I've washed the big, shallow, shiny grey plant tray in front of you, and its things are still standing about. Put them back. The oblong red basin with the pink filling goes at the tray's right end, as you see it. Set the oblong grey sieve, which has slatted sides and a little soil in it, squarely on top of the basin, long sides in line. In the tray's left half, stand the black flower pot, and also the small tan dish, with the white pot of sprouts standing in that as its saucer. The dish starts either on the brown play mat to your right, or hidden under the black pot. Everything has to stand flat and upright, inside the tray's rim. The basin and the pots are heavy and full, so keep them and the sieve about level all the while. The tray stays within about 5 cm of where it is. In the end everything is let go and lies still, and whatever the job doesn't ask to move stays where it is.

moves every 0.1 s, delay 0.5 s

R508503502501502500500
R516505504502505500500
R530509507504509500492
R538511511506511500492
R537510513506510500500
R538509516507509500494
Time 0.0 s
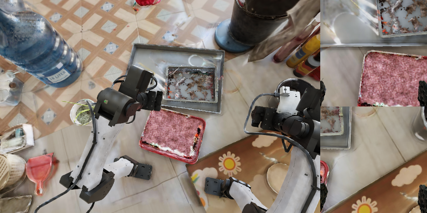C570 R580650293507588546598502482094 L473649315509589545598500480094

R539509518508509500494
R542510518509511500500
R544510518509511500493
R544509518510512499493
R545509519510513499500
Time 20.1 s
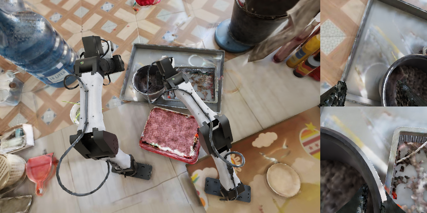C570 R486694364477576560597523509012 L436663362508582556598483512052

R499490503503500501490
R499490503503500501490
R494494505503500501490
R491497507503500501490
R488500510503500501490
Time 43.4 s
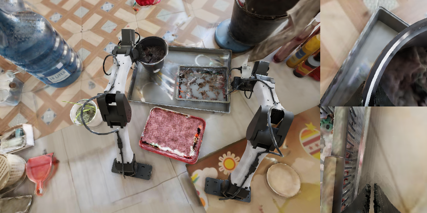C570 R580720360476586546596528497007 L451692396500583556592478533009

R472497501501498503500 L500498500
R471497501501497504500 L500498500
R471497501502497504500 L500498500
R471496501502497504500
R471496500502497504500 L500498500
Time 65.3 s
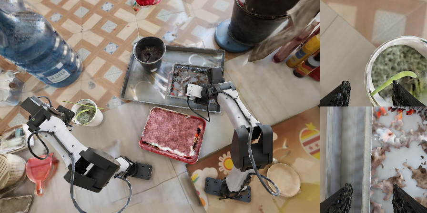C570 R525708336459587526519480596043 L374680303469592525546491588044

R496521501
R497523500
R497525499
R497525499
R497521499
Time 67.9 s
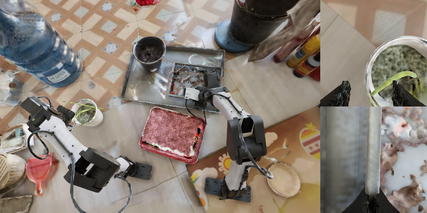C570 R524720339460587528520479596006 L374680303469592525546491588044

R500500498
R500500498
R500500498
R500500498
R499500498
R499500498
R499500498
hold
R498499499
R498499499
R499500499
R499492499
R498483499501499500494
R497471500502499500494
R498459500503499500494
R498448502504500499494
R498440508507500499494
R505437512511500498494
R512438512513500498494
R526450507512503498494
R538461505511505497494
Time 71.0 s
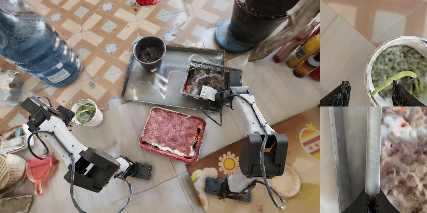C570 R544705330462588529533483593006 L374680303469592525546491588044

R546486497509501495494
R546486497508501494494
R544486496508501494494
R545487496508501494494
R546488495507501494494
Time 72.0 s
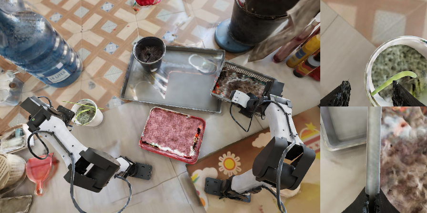C570 R579706323468586539548479585006 L374680303469592525546491588044

R528506506505497494494
R521507509505496494494
R518507511506496493494
R518509512506496493494
R519509511506497493494
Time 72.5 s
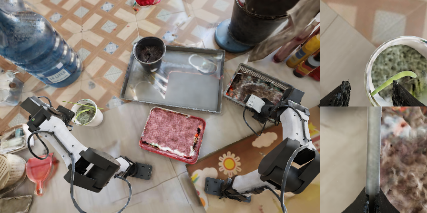C570 R592708317470586541554480582006 L374680303469592525546491588044

R517506510506498493494
R515506509505498493494
R514506508505498493494
R515507508505498494494
R515508508505497494494
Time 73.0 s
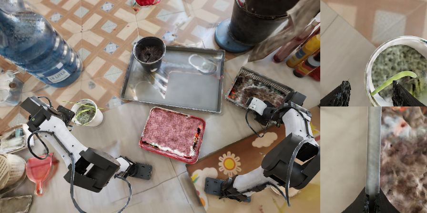C570 R595713317469586541553480582006 L374680303469592525546491588044

R515509508504498494494
R514506508504498493494
R513503508504498494494
R513500508504498493494
R513499508504498494494
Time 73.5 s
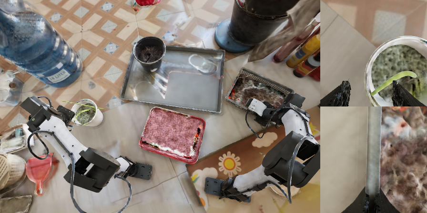C570 R596716317470586541553479582006 L374680303469592525546491588044

R513499508504498494494
R513499508504498494494
R511499507504498494494
R510498506503499495494
R507498505502499496494
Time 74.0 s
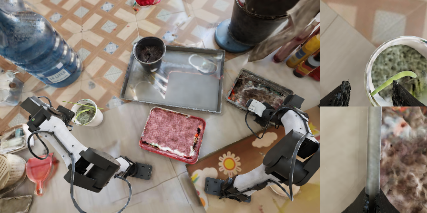C570 R596718317470586541553479582006 L374680303469592525546491588044

R505499503
R504499501
R504498501
R503498501
R502498501
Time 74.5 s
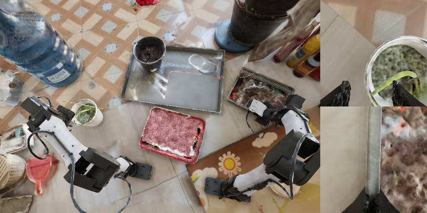C570 R598718318472585544550474582006 L374680303469592525546491588044

hold
hold
hold
R500502501
R500505501
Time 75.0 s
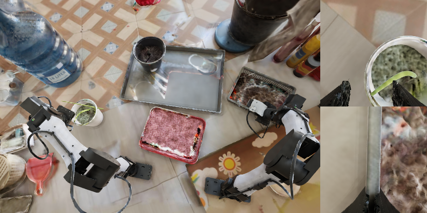C570 R599718319473586544550473583006 L374680303469592525546491588044

R500507501
R500509501
R499510501
R499509501
R498510500
R496510499
R496510498499500502534
R495508497499500502534
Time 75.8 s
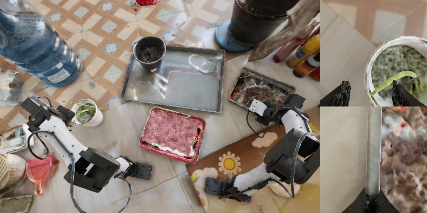C570 R600719319474586544550473582006 L374680303469592525546491588044

R494507496498500502523
R493507495498500503500
R493507495498500503500
R493507494498500503500
R493507495498500503500
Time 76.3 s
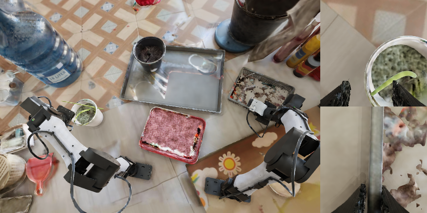C570 R601720320475586545549471582038 L374680303469592525546491588044

R494505495498500503500
R495503497
R496501498
R497500499
R498500499
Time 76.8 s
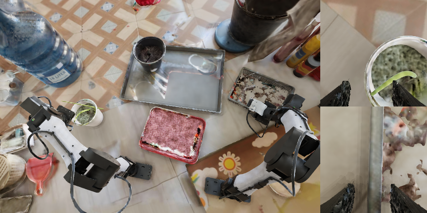C570 R601721320475586545549471582039 L374680303469592525546491588044

hold
hold
R499491500
R499482499
R499468498
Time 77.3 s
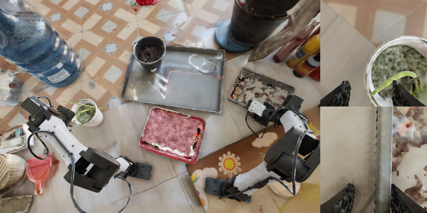C570 R600722319474586544549473582039 L374680303469592525546491588044

R500454499
R502434499502500498500
R502420497504500497500
R508431486503505500500
R513449474500510504500
R518470465498516508500
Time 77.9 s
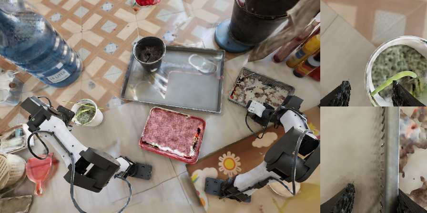C570 R599720318471586541550477583039 L374680303469592525546491588044

R520478464497520511500
R520479465498522511500
R518480463499522512500
R518482460498523513500
R518483460498523513500
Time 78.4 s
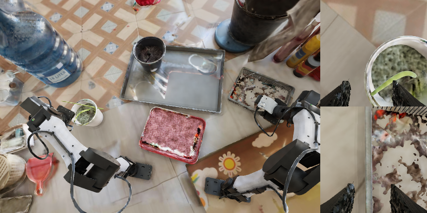C570 R603702314473585545557476579039 L374680303469592525546491588044

R517483460498523513500
R514484460499522513500
R511485459499522513500
R509485458499522514500
R508486458498522514500
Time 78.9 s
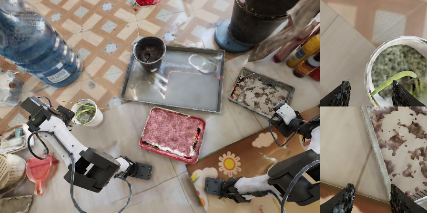C570 R615700300475583551580488559039 L374680303469592525546491588044

R507487458498522514500
R504488458498522514500
R502489458498522514500
R501491458498522514500
R500491459498522514500
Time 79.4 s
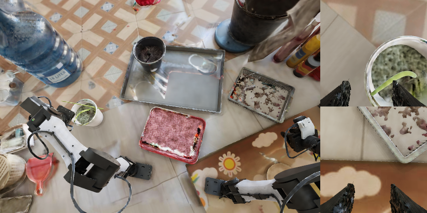C570 R624699284478580556594503533039 L374680303469592525546491588044

R499492459498522515500
R498493459498522515500
R497494459499522516500
R497496459499522516500
R496498459499522517500
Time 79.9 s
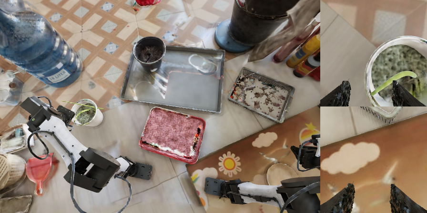C570 R630699267484579560598518504039 L374680303469592525546491588044

R497500460498522518500
R497501459498522518500
R499499458498522517500
R500497458497521516496
R500497461497519514500
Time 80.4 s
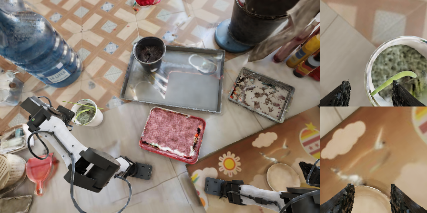C570 R633699249491578563592531475039 L374680303469592525546491588044

R497497469497515513500
R495497475497512512500
R495497478497510511500
R495497480497509510500
R495496482497508509500
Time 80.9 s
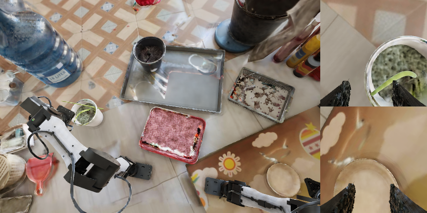C570 R635701233497576565574545451035 L374680303469592525546491588044

R495496484497506509500
R495495488497504508500
R495496489498504507500
R494496488498505507500
R494496487498505507500
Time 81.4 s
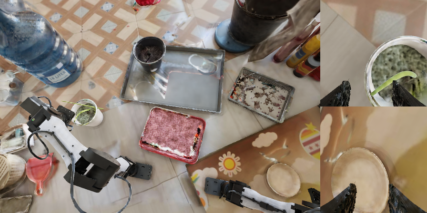C570 R636702225500576564563550441035 L374680303469592525546491588044

R494496487498505507500
R494495491498503506500
R494494493498501506500
R494494495498501505500
R494494495498500505500
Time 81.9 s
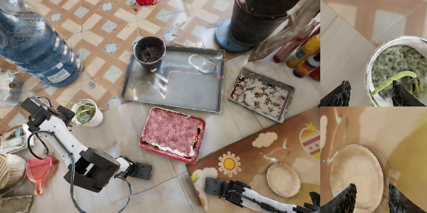C570 R636703222500577564557552437035 L374680303469592525546491588044

R493495496498500505500
R493495496498500505500
R494496496498501504500
R496497497499501503500
R497498498
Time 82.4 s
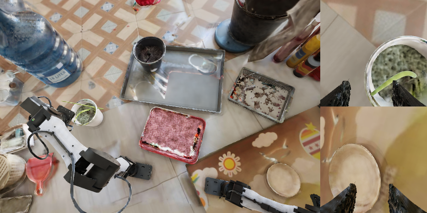C570 R636703221501577564555553436035 L374680303469592525546491588044

R499498500
hold
hold
hold
R499507502
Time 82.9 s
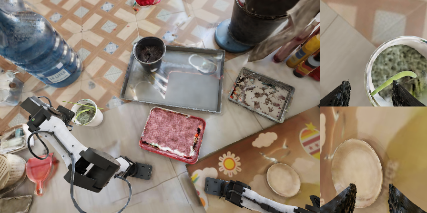C570 R635702219498578563553554434035 L374680303469592525546491588044

R498514504
R495525507
R494532509
R498529507499499497500
R502526506499499495500
R504523506499499495500
R502523508499499496500
